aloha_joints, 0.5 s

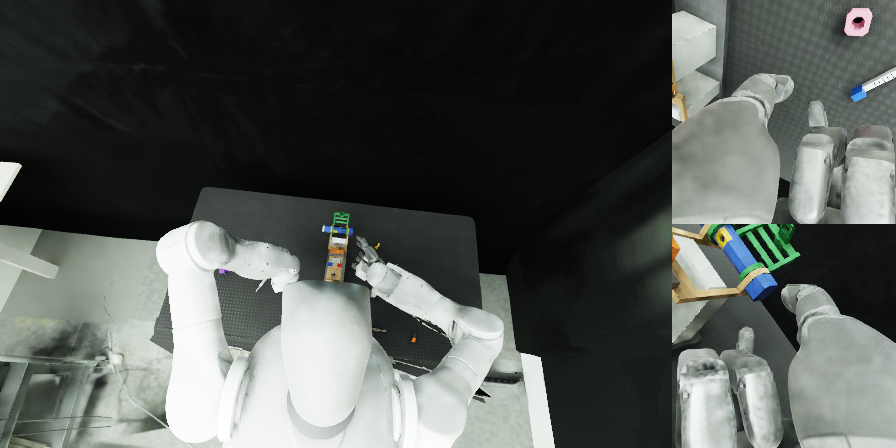R joints 68 -41 -9 87 47 -31 14, 520 -73 115, 74 67 -2, 0 2 100, 43, tips -46 -70 199, -42 -120 198, -21 -77 97, -3 -80 91, 17 -87 79. L joints 116 -19 -62 103 -2 -39 -39, 400 170 105, -10 -27 -96, 48 83 -28, 22, tips -43 85 193, -41 114 194, -20 80 100, 0 82 92, 19 85 84. Camera 52 -12 1242, 43 2 -90, 10 -99 2
[2.024, -0.335, -1.080, 1.798, -0.040, -0.689, -0.680, 0.23, -0.043, 0.085, 0.193, -0.041, 0.114, 0.194, -0.020, 0.080, 0.100, 0.000, 0.082, 0.092, 0.019, 0.085, 0.084, 1.193, -0.721, -0.154, 1.520, 0.820, -0.542, 0.244, 0.45, -0.046, -0.070, 0.199, -0.042, -0.120, 0.198, -0.021, -0.077, 0.097, -0.003, -0.080, 0.091, 0.017, -0.087, 0.079]

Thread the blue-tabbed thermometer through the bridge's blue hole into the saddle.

[1.978, -0.268, -1.190, 1.722, 0.072, -0.758, -0.663, 0.24, -0.043, 0.085, 0.193, -0.041, 0.114, 0.194, -0.020, 0.080, 0.100, 0.000, 0.082, 0.092, 0.019, 0.085, 0.084, 1.193, -0.721, -0.154, 1.520, 0.820, -0.542, 0.244, 0.46, -0.046, -0.071, 0.199, -0.042, -0.119, 0.197, -0.021, -0.077, 0.097, -0.003, -0.080, 0.091, 0.017, -0.087, 0.079]
